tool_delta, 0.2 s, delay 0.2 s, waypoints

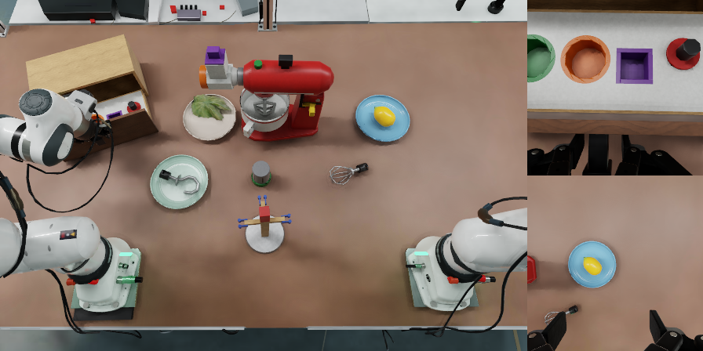R 511 569 650, 7 100 -3, 100 -7 0, 89. L -560 948 502, -10 96 25, 94 0 35, 44. Camera 1058, -1 93 36, 100 1 0

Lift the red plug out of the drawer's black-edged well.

L502499484499499500499
